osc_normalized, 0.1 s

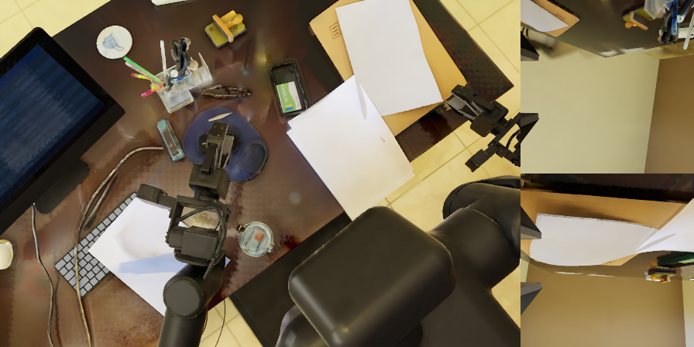R 180 -559 87, 97 13 -22, 21 6 98, 42. L 382 0 312, 66 -75 -11, 19 2 98, 50. Camera 168 66 1073, 14 -10 -98, -59 -81 0

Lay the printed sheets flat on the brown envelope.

[-0.009, 0.013, 0.029, 0.007, 0.002, -0.004, -0.04, 0.000, 0.000, 0.000, 0.000, 0.000, 0.000, 0.06]
